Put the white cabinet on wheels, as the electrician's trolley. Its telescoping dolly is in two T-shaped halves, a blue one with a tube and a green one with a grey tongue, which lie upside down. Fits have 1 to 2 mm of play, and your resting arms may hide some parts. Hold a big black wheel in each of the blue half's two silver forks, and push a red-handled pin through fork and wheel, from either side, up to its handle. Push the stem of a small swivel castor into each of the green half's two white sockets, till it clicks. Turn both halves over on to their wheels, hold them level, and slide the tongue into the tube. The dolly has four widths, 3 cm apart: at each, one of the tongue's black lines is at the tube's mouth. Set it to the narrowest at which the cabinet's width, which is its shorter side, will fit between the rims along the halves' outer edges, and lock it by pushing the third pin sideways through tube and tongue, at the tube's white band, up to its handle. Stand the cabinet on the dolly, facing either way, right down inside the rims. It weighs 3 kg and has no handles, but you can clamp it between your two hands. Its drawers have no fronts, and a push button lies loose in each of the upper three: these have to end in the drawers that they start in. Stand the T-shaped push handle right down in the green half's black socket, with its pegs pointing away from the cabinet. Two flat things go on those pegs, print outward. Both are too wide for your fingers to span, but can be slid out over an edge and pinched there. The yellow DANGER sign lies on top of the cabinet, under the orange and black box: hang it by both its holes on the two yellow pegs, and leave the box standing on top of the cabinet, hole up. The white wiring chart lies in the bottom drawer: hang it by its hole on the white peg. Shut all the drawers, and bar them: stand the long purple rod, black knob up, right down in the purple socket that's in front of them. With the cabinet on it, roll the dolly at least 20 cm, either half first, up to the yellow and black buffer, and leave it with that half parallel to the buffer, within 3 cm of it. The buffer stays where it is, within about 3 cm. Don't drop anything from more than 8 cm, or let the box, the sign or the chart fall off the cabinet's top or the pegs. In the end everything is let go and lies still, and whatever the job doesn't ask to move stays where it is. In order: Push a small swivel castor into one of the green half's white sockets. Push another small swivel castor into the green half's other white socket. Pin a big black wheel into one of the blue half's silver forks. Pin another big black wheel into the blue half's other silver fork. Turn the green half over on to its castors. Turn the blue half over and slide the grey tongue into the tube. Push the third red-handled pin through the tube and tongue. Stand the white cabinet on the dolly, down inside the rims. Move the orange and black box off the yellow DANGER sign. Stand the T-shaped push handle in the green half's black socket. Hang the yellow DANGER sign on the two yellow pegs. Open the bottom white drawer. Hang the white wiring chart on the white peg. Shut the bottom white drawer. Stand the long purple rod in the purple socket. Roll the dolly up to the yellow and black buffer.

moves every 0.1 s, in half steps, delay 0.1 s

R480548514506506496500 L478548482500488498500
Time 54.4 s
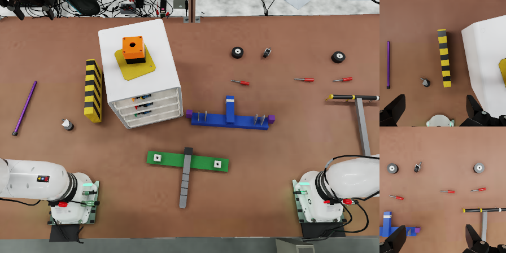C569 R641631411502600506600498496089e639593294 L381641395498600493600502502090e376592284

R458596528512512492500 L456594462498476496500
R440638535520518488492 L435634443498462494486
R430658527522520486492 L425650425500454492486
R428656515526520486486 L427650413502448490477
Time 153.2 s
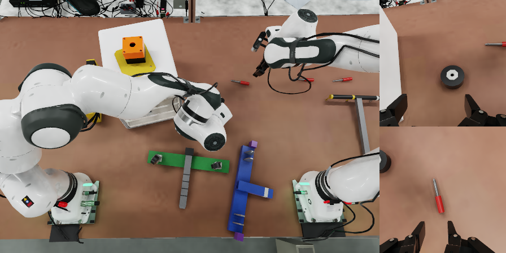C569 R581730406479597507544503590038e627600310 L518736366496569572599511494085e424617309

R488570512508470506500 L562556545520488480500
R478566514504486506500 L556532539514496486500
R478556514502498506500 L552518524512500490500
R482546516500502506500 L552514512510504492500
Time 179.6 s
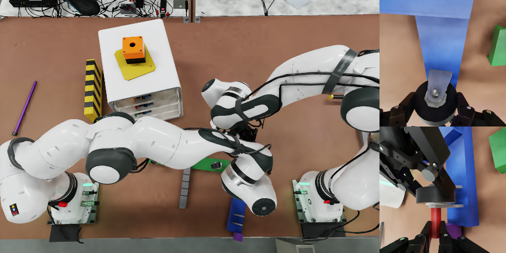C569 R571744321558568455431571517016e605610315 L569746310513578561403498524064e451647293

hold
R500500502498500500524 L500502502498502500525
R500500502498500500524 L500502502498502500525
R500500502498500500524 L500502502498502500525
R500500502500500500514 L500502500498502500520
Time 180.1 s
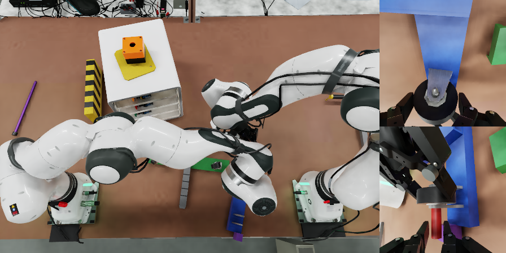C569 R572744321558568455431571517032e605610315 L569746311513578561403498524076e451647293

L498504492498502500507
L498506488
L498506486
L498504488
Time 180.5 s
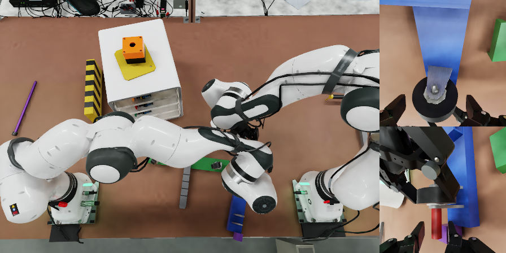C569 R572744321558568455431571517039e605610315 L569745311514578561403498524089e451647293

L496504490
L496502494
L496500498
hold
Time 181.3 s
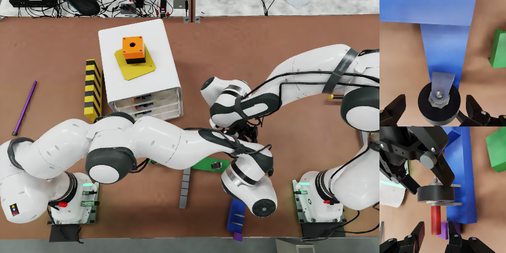C569 R569742324557568455431570518039e606609315 L570745307515579559403499526089e450646293

R549426624522512508510 L440360483502496500500
R595434637526512508510 L418342519502496502500
R629448635526510508514 L397340565498496504500
R643464625524510510505 L383348597492498506500
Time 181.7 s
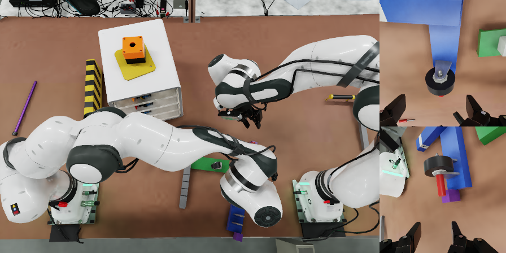C569 R574732342551575458430564531050e612605313 L566727301515580557403501525089e445634293

R647476617524508510510 L377360615488500508500
R647482611524506510505 L379370617486500506500
R645484609522506510509 L381378613486500506500
R643486607522506510500 L385382607486502506500
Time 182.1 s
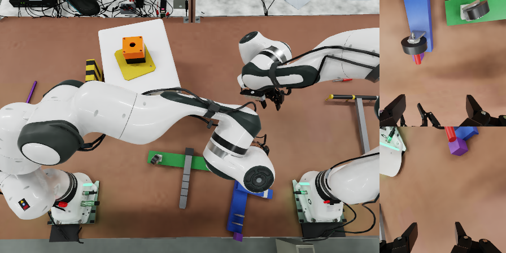C569 R595729361543582463430556544060e622600309 L551706318512585551403500524089e428616300

R643486609522506510509 L389382603486502506500
R643486609520506510505 L393382603486502504500
R643488609520508510509 L395380605486500504500
R641488609518508508500 L397380607486500504500
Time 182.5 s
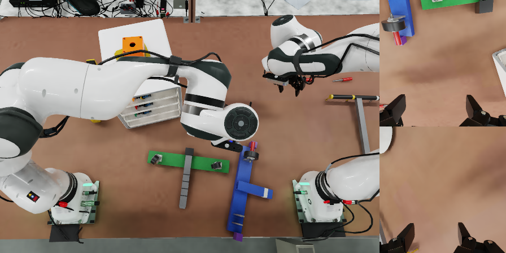C569 R617727379535589470430546554069e629598307 L537689334510591541403499525089e412605301

R641488611518508508508 L399380607488500504500
R639488615518508508500 L401380607488500504500
R637490621518508508508 L401380605488500506500
R639496625516508508500 L403376603486498506500
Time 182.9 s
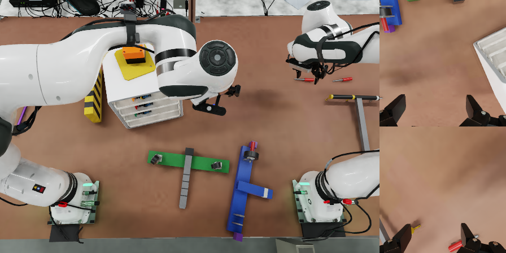C569 R638725394528593477432536564077e635598309 L523672351509594532403500525089e401599297

R637506629514508510508 L407372601486498506500
R637514633512508510500 L411370603484500504500
R633520635512510512508 L417378597488500504500
R631524637512512514500 L423384591490500502500
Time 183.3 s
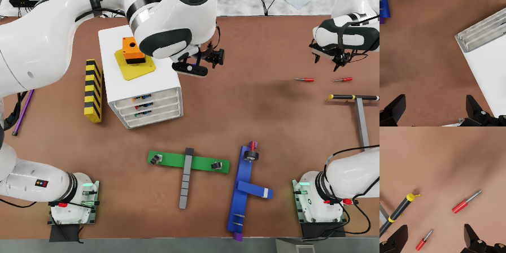C569 R661722411522596485435526571085e641601314 L509655368506596526403499525089e396597296

R631526639512512516500 L441408571492500500500
R633528639512512516500 L458428554494500498500
R635534641512514516500 L476452536494500498500
R635540641514514516500 L484466524494502498500
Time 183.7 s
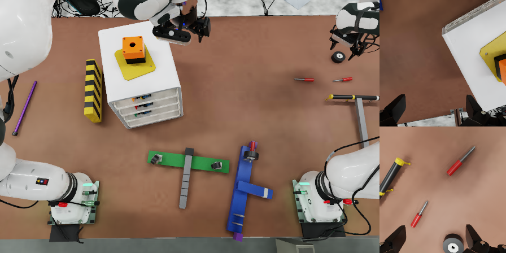C569 R681723428513599491440515578089e649608325 L499642380505597525403498524089e395597298

R623554629512514518500 L490474516494502500500
R609566617510512518500 L490476516494500500500
R573576589508510516500 L488476518494500500500
R541582566506506514500 L488476520
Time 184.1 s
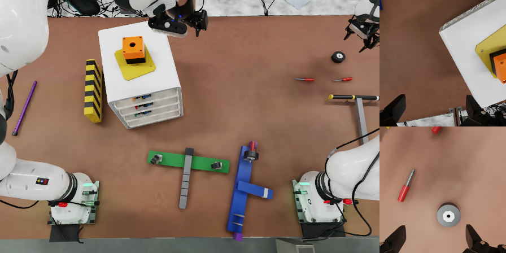C569 R701728443505600499447504584089e658620336 L497639382505597524403499525089e395598300

R512572544502502510500 L492480516
R496560534502498506500 L494486512
R490544528 L496490510
R490536522 L496490508
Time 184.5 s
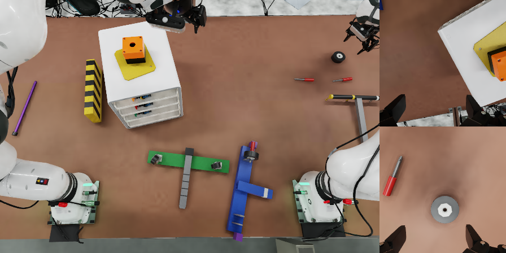C569 R706738448501600500449501586089e663629341 L496637383505597523403499525089e395598301

R492526518 L496490508
R494520516 L496490508
R494518516 L498492508
R494516516 L502494506
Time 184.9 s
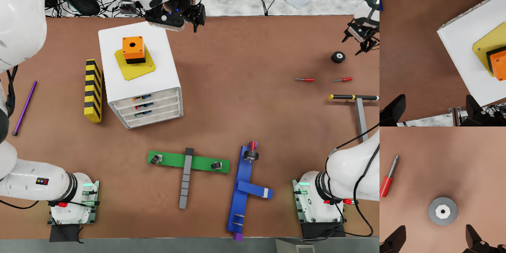C569 R705740448501600500449500586089e663630342 L495637383505597523403499525089e395598301

R496516514 L504498502
R498512512
R500508508
R500502504
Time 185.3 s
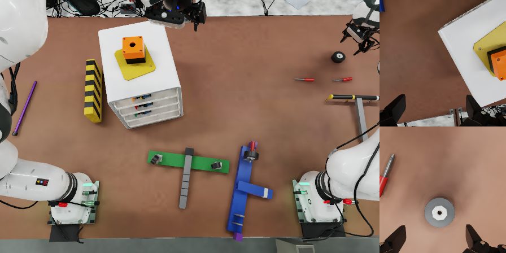C569 R705742450500600501448499586089e663632343 L496636384506598521403500525089e396599303

L496498502
R498496498 L496498502
R498496496 L496498502
R498496496 L496500502
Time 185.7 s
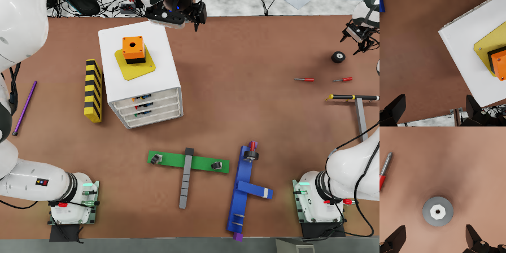C569 R705742451500600501448499585089e664633344 L496636384506598521403500525089e396599303

R498496496 L496500502
R498496496 L496500502
R500498494
R500498494
R500498494
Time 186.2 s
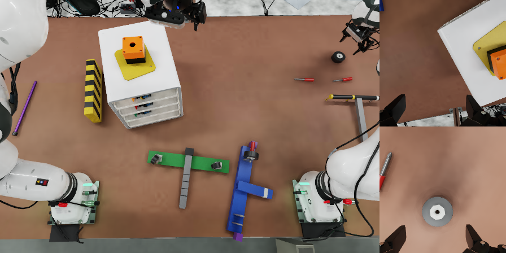C569 R705742451500600501448499585089e664633344 L496636384505597522403500525089e396599303

R500498494
R500498494
R500498494
R500498494
R500498494
R500498494
R500498494
R500498494
R500524494
R498546494
R498560496
R502566504
R504564512
